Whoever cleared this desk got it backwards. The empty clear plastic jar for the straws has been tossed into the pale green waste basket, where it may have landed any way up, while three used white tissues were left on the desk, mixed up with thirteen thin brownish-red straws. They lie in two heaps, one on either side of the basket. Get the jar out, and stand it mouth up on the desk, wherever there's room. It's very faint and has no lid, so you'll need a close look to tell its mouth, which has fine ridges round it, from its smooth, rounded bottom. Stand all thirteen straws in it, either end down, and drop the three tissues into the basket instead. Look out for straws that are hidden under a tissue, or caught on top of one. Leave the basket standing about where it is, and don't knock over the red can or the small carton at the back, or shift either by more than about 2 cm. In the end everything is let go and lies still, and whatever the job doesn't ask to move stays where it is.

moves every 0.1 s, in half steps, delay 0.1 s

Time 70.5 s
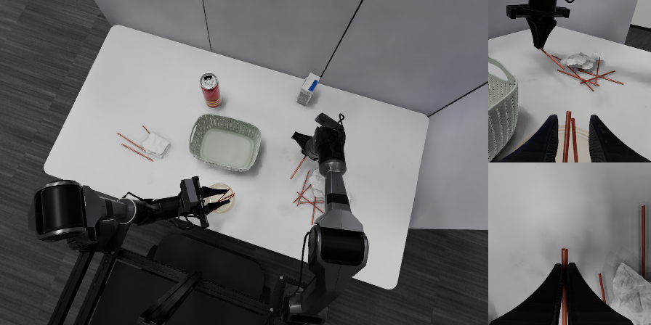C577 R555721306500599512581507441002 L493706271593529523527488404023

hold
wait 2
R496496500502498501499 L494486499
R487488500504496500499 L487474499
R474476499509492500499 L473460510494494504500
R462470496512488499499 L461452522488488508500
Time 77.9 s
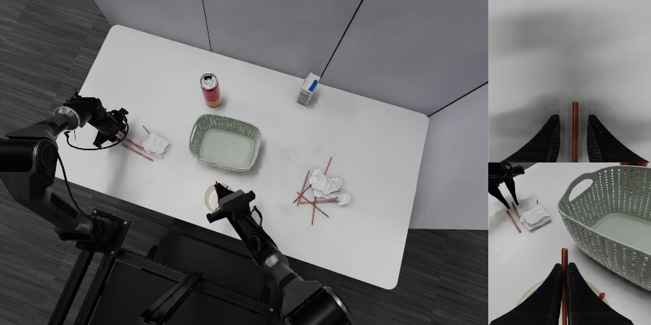C577 R484706277446541573584529546002 L397738323500600496552504585018

R500506496499500502523 L501510494500498500492
R498504499499500502516 L502510492498498499494
R498504499 L502510492
R503492495 L501510489498500499495
R507478490 L501510489
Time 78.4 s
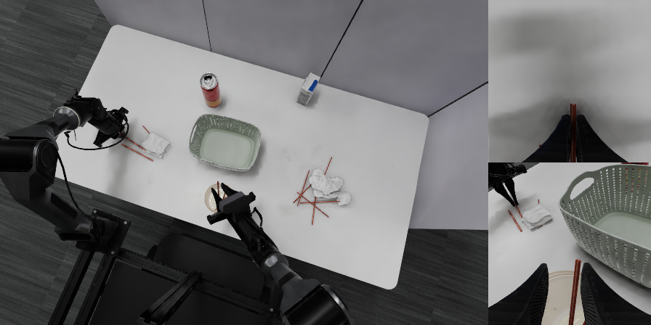C577 R484706276445540573584529547024 L397738324500600497552502586003

R527464488493502492500 L501510489
R545456488488506483500 L501510489
R565478502479510473500 L501498489
R578498518474512466500 L501486489
R587514527471514462540 L515466491500508500499
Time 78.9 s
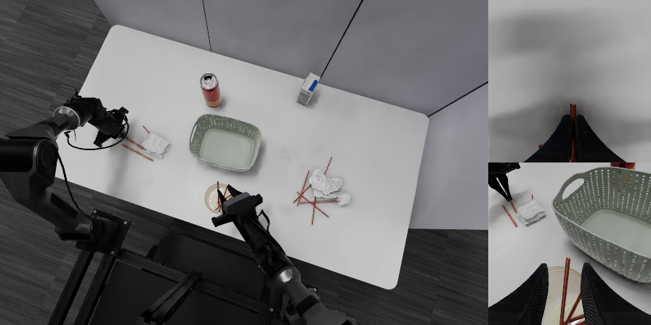C577 R490701275451549572587525542024 L397738324500600497552502586002

R588518523469514462540 L528446496505516498499
R590516520469510462540 L550436501513528500499
R592512516469510462524 L566436504519538498499
R593510514470506464512 L577442500521546498499
R593510512470504464500 L577446496521548497499
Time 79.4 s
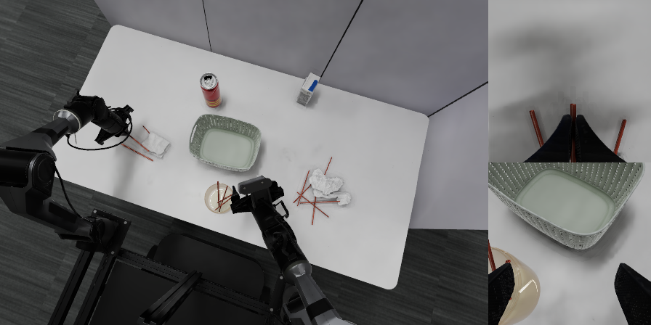C577 R506705279471572563594511531079 L404730324501600502560498580002

R592514511468498465500 L579448492523548497499
R590520511465496466500 L579450492523548497499
R591524509464492468500 L579448490526546497499
R591524509465490471500 L578448490527548495499
R591526509464486472500 L577446485527548495499
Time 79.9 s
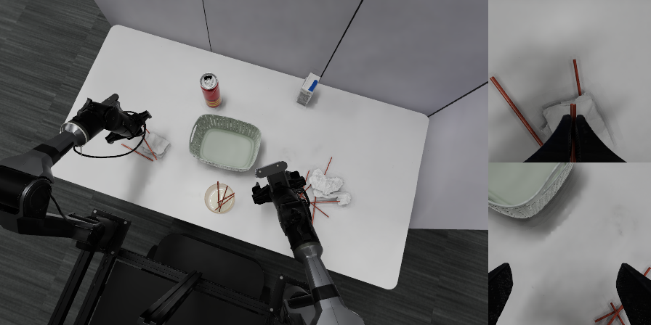C577 R524708282489588547595495531081 L419721322505599512582489556002

R589526508463484474500 L576446482527548495499
R588528505464482479500 L574446477528546493499
R589528503464480483500 L573446474528546493499
R590532502465478486500 L572444469528546493499
R588534501466476489500 L571444466528546491499
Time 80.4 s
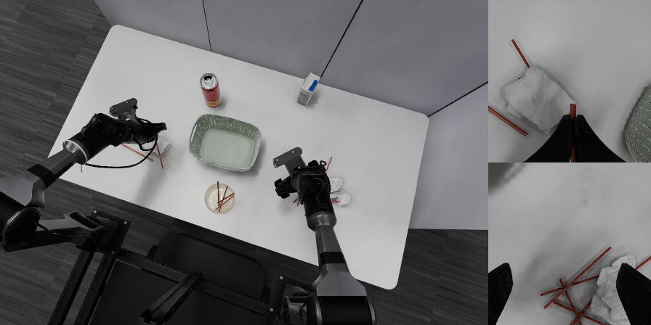C577 R542715285500597523589489545081 L436712317516596524595479522002

R580534497466476493500 L568444463528546491499
R578534494467476496500 L569444461529546489499
R567528489471480500500 L569446459529546489499
R557524487475482502500 L569446459530546487499
R543516487481488502500 L571448460532546484499
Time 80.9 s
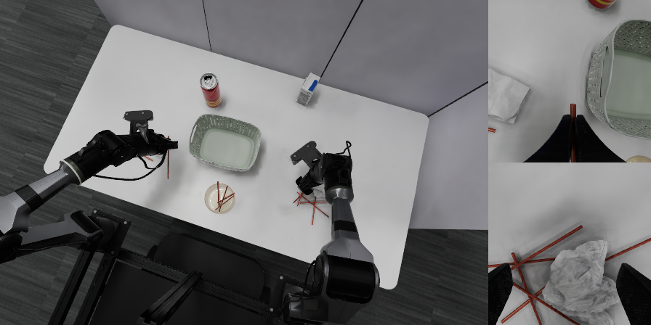C577 R557722286501600504580496560081 L449703309530590532596473489002

R531510490486490502500 L573448461534546483499
R518502491490496502500 L575450462533544480499
R510498492493498501500 L579450464534542478499
R506498492 L579450464535540477499
R505498494 L581450463534538474499
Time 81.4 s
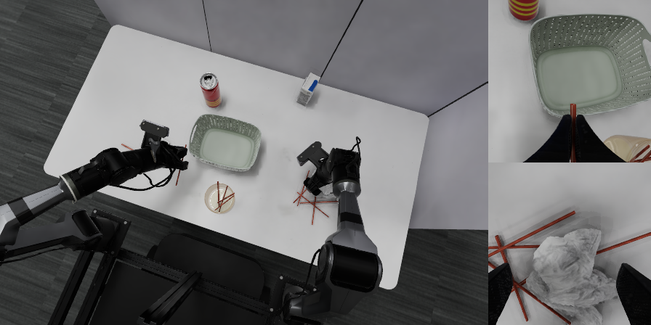C577 R561724285501600498577501564081 L464696301548580536584470455002

R505498494 L583450463533534471499
R505498494 L584450466534534469499
R505498494 L585452464533532467499
R503498497 L581460467532530469499
L557472476522520475499
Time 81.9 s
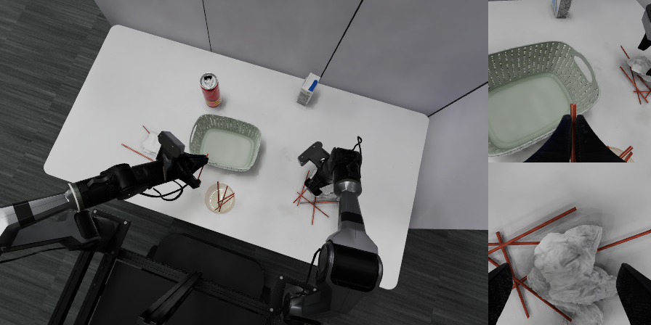C577 R562724284500600497577502564081 L479689294568564537567469432002

L549474479519516478499
L547476480519516478499
L547476480516514479499
L536478484513510482499
L529480485512510484499
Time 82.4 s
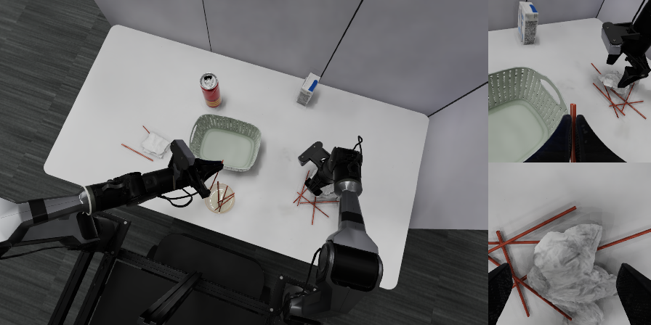C577 R562724284500600496577502564081 L490685289580548535552469421002

L524482487511508485499
L522482486510508487499
L519482487510506487499
L517484488509506489499
L517484488509506489499
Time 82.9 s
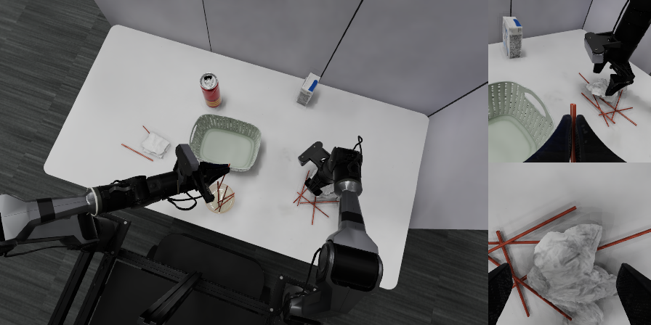C577 R562724284500600496577502564081 L495683287585541533546471416002

L517484488508506488499
L513486491507504490499
L510488493506502492499
L504490495503502495499
L503490499
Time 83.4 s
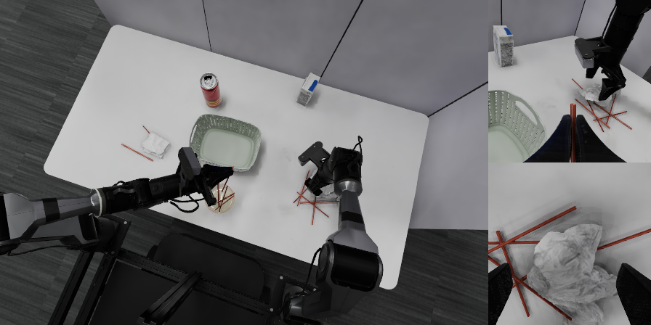C577 R562724284500600496577502564081 L497683285587537532543472414002

L503490499
L502490501
L502490501
L500492500
L500494500
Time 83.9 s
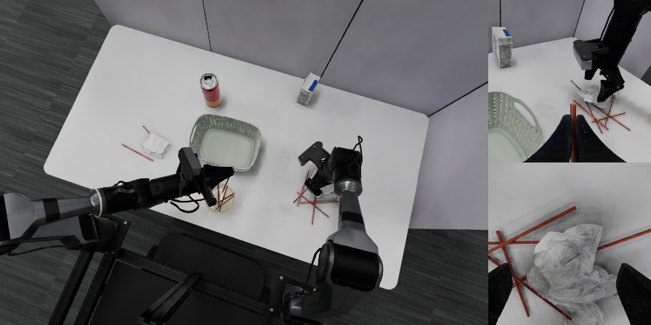C577 R562724284500600496577502564081 L497682285588536532542471414002

hold
hold
hold
R500514500500500500496 L499512497
R502526501 L501524494
R503542503 L498550486501502498499
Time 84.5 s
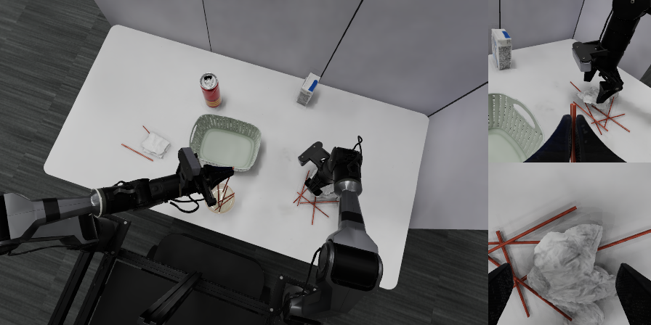C577 R562724284500600496577502564080 L497682285588535532542471414002

R504552502 L498572479500504500499
R502552501 L492582474499504502499
R501546498 L489582471500506500499
R501532498 L483574470
R501524498 L478570472500504500499
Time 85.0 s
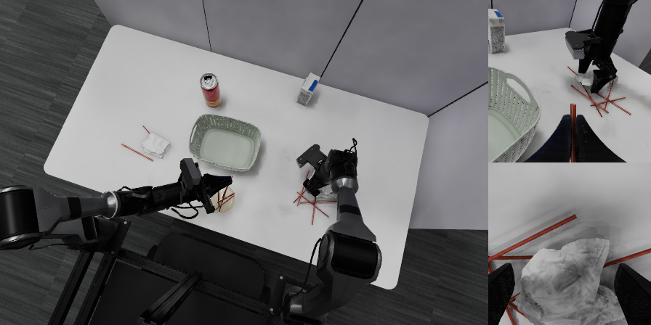C577 R562732285500600495577503564078 L496694281589535529540471413002

R501514498503500499476 L479556475
R501510498501500498476 L479546479502502501499
R501508498501500498460 L485532484
R501506498500500500460 L487524490
R501506498500500500460 L494516495500500500523
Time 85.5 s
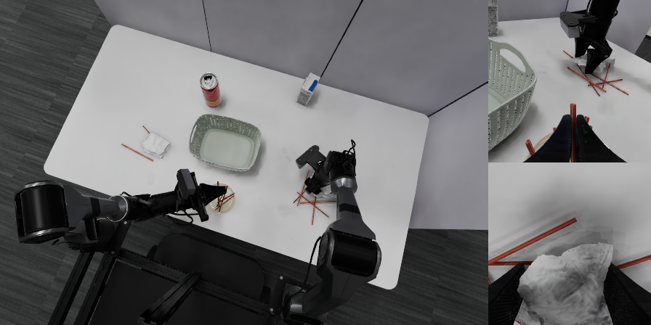C577 R562734285500600496577503564059 L492705275590534526537471412002

R501506498500500500460 L496512498499500502523
R500496500501500498460 L497508501499500502516
R498484499 L497508501
R486466511503498499490 L492496498
R473448521505494498490 L486484496
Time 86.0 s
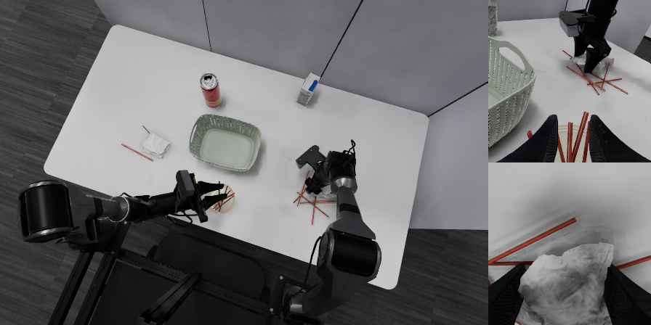C577 R562734285500600496577503564058 L491706275591533526536471411024

R455434535509490495490 L471470506502496510500
R443428542511488494490 L455460517501494516500
R437432541513486495490 L446480537501490531500
R436434539513488495490 L443504553500486542500
R433434535513488495490 L444522560500486548540
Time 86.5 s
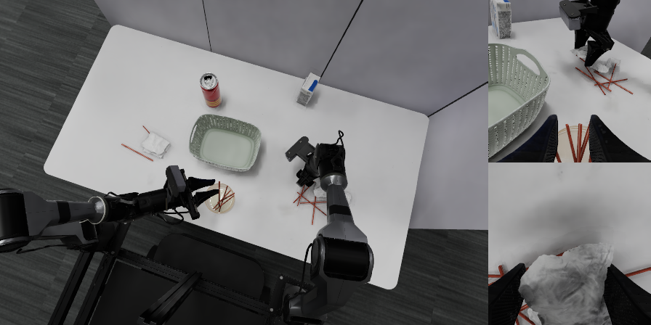C577 R553725291503600502572497569058 L484700278586541530542474413024

R432432533513488495490 L446524561499486546540
R431432530513488495490 L441520556497486545540
R430432527512490497490 L435518554497486545540
R430432523514490498490 L433516550495488544530
R427430519513490500490 L429514549491488542514
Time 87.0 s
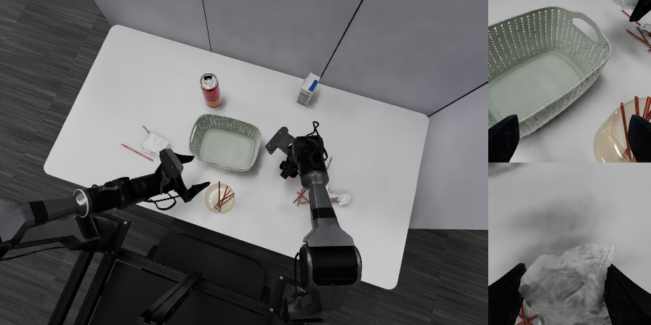C577 R540716298505599510565490575058 L472705290566565537557488419091

R425432518513490500490 L428514546488486541500
R424432518515492500490 L429514544486486540500
R423436515514494502490 L430516542481484537500
R423438513514494504490 L428518542478484538500
R419442513513496506490 L429524540475486539500
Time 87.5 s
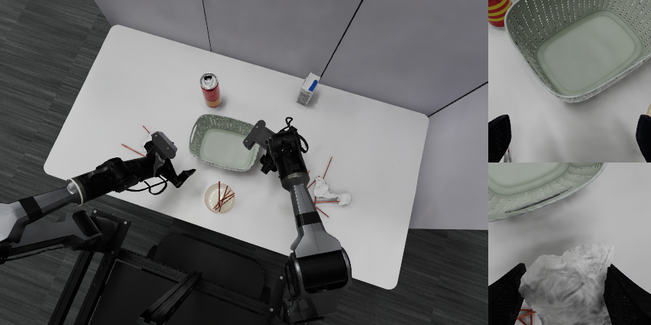C577 R525706302503598518560483578058 L458708300542583537567499426099

R417448512515496507490 L428528537473484538500
R414458515513498510490 L430532538471484535500
R413468517510500511490 L430534538469484534500
R414484524509504515490 L430536536466486531500
R412498528505508518490 L434538533464484530500
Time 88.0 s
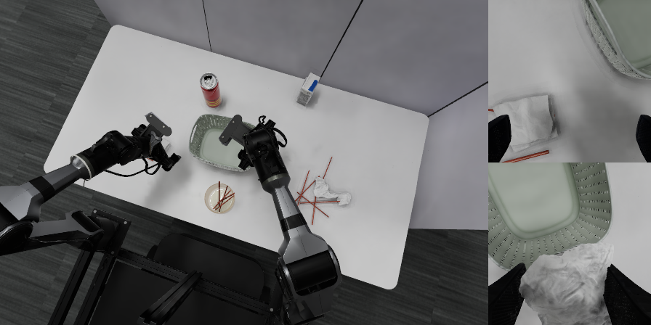C577 R510700305499597525558480579058 L445713309520594526575503434099

R414514529503510521490 L438540529464486525500
R415518531503510523490 L444538525467486520500
R436510523505508518490 L461526513476492513500
R447512520504506515490 L471518506481494509500
R453512516505506513490 L478514501483494508500
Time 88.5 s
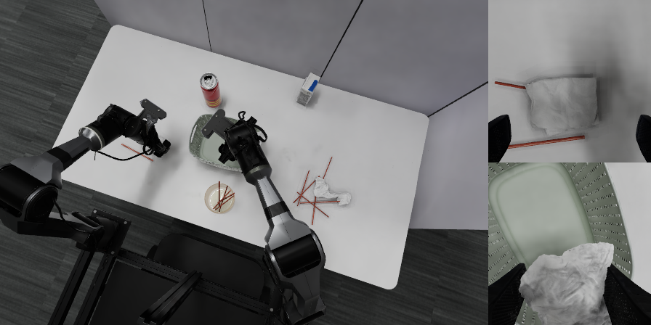C577 R496704310491596526564485575058 L433721316502600508581503442099

R455514517503506512490 L481512502484494506500
R462508511503504512490 L486510498487496505500
R470506508504504511490 L488506497488498503500
R477504507505502509490 L491504496490498502500
R480508504502502505490 L494504495490498502500
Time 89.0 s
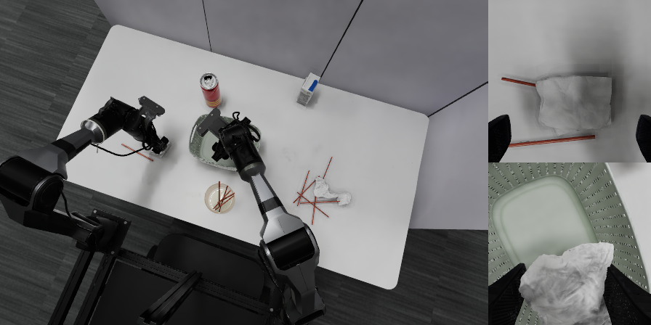C577 R491709312487595527567488573058 L429723318499600503583503444099

R483514499 L496504494490498502500
R484512497 L496502494491498500500
R486510498 L496500494493498501500
R487510499 L499500493493500501500
R487506499 L502500492494500499500
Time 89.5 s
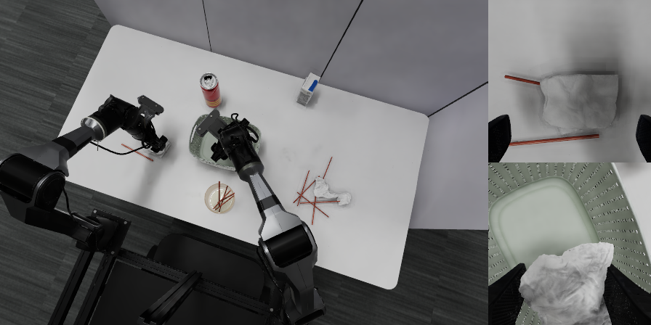C577 R490712313487595528567488573058 L428724318498600501583502445099

R487500499 L502500492494500499500
R487496499 L502500492
R488494497 L501500494
R488494497
R488494497
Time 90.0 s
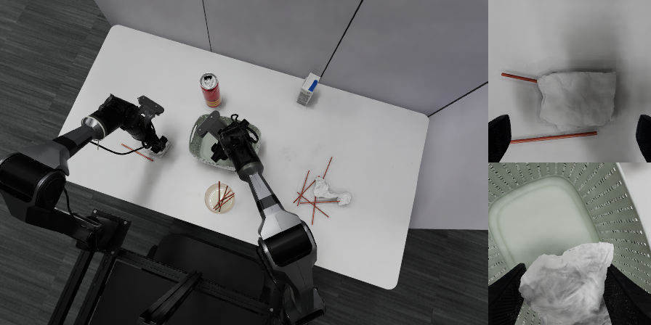C577 R490714313487595528567488573058 L428724318498600498583501445099

R489494499
R494494499
R497494501
R499494502
R499496502
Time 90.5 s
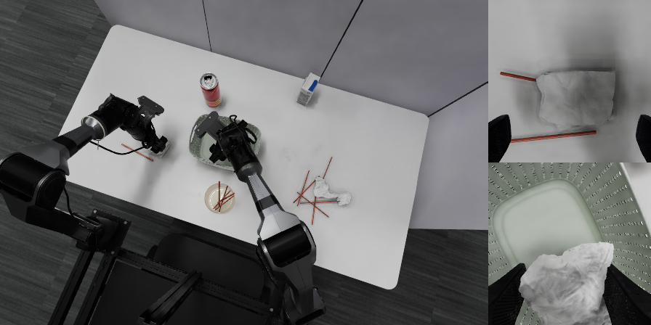C577 R488714312486595528568489573058 L428724317498600498583501445099

R499496502
R500496500
R500496500
R500496500
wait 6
R500500500500500500526 L502510501
R502500501500500500526 L504520502
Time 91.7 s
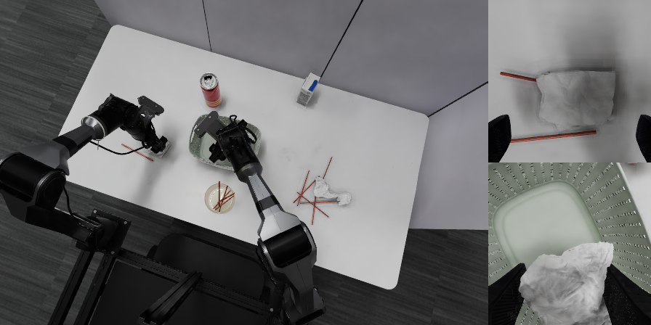C577 R488713312485595528568489573059 L428724317498600498583501445099

R502500501500500500522 L506538505
L509550504
R500486500 L507554503
R502472501 L504550500
R522458495495510502500 L505540498
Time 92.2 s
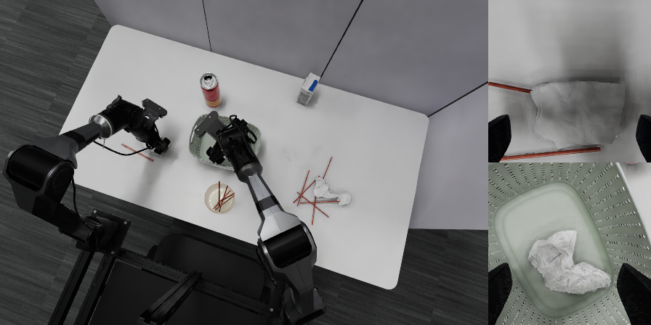C577 R488713312485595528568489573082 L428730318497600496583500445099

R544450490488518501500 L505534498
R566464480482528501500 L503526497
R583480477479536502500 L503518497
R590496471478538501460 L504512495502500501471
R592506463475540502460 L504508495502500501471
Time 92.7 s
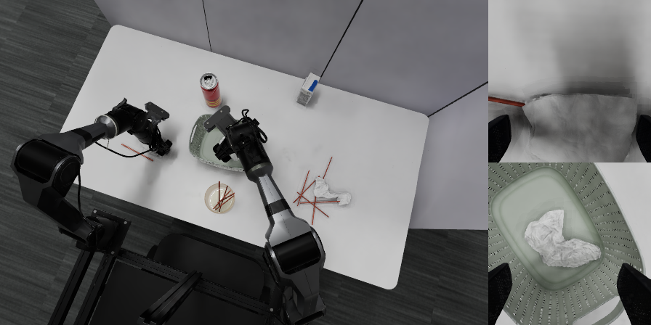C577 R495705311487596525576493565082 L429736318497600497583501445099

R590514458473540501460 L503506495500500500460
R588514457473540501475 L502506496500500500460
R587516459476542500487 L500506496500500500460
R587518459476542500500 L500506496500500500460
R586522461478544501500 L502494496
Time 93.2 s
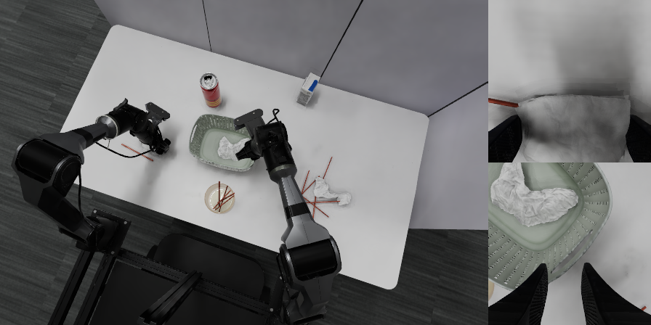C577 R514707304492599513592502539025 L429737318497600497584501445081

R586526462478544499500 L502484496
R586530462480544500500 L509462500502504501490
R583532463483544499500 L520442505503506499490
R583534463484544497500 L531424510505508498490
R581536467486544498500 L539414516508510497490
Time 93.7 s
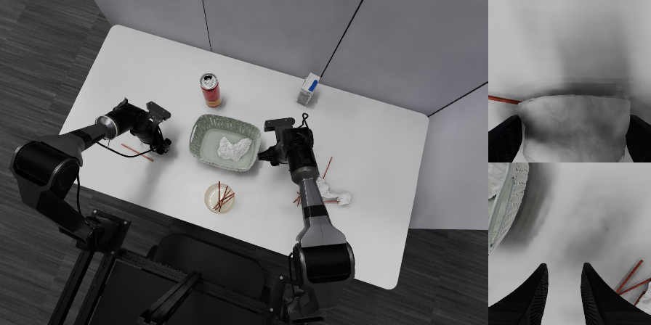C577 R529711298494600505599505513025 L430734318497600497583500444081

R582538470488544497500 L542412513506512496490
R583538472492542494500 L544412509506514496490
R581538473494540495500 L544414505506514496490
R577538472494538493500 L546414501508514497490
R567532474494532493500 L549416498508516497490
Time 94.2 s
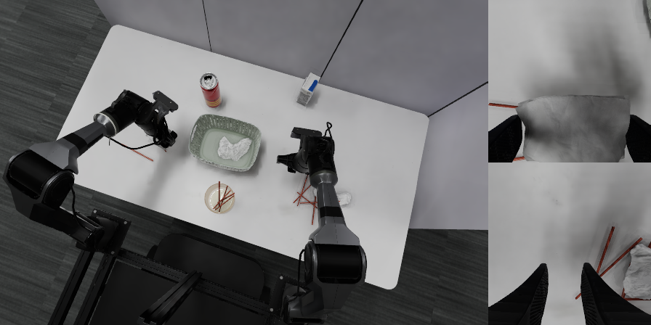C577 R545719292496600498598504479025 L440719320500600501578501437081

R557528476494528493500 L551418499509516495490
R543520483495520496500 L556424497509516495490
R535516487497514497500 L561430497510518493490
R524510491497508497500 L569440499510520493490
R517508492 L573450499510520492490
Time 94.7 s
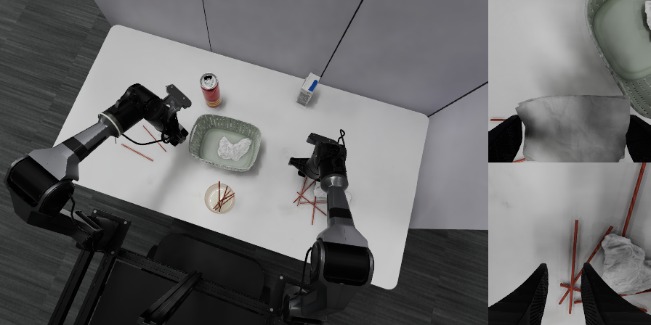C577 R553723288498600497593501464025 L453706320504600505570501428081

R512506492 L578468498510518492490
R511506494 L580484497508518493490
R511504494 L582496498508518493490
R511504494 L582500498508518493490
R509504495 L583504497509516491490
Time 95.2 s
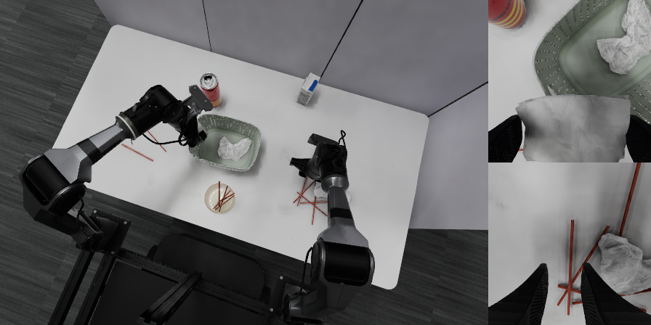C577 R554723288498600497593501463025 L467703319509599509561501421081

R506504496 L581504496509516489490
R502502496 L560500499509512491490
R502502496 L550504501508508493490
R499502497 L543508502508506493490
L539510501506506492490
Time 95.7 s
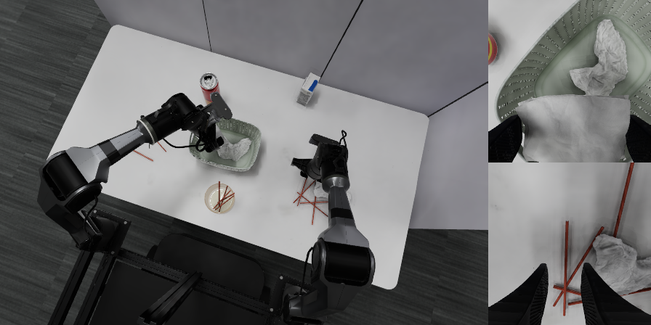C577 R555723288499600497593500463025 L481707317515598511553502415081

L532506502505506494490
L521506503504504495490
L514508504
L512508503
L508510502
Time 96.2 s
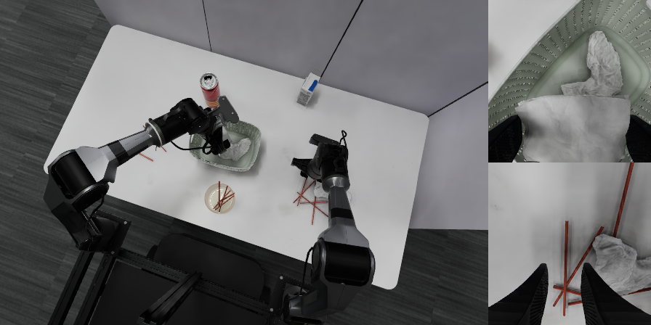C577 R555724288499600497593500463025 L485710317517598512551502414081

L506508501
L506508501
L504510500
L504506502
hold
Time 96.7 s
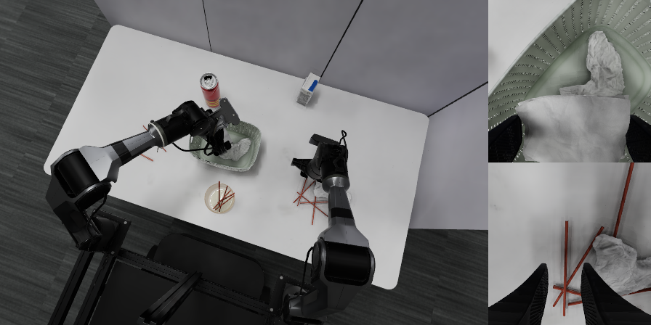C577 R555724288499600496593499463025 L486713317517598512550502414081

L504496502
L504494502
L504494502
L502494501
L502494501
L502496501
L502496501
L500496500
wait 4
R502512501 L500496500500500500520
R501522503 L500496500500500500520
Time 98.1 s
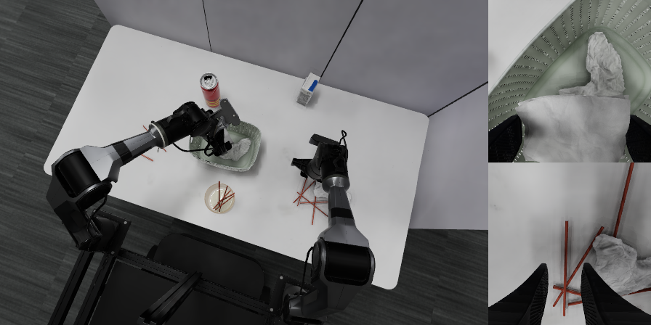C577 R555724288499600496593499463025 L486713317518598513550502414082

R502542505500504500500 L500498500500500500517
R504554506
R504558506
R504554506503504499500
R505544504
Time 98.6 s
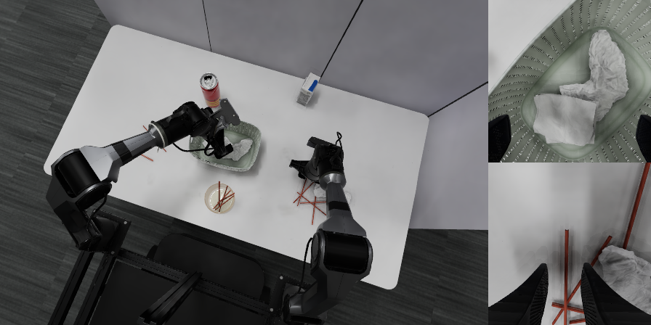C577 R555732288499600494592499461025 L486713317518598513550502414099

R505536504
R504526502
R504518502
R504512502504500500491
R504512502504500500491
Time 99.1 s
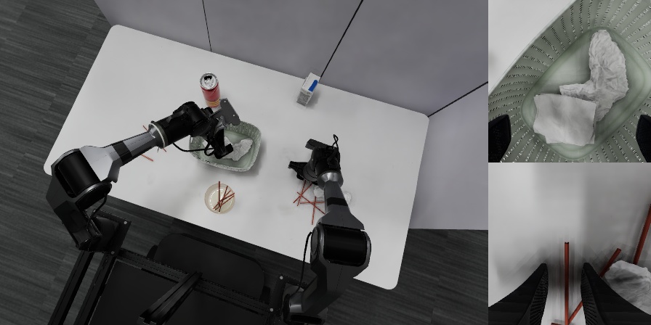C577 R555737288499600495592499460023 L486713317518598513550502414099

R504512500503500499488
R503512497500502500492
R503512497500502500494
R504512495
R504510495500500500496
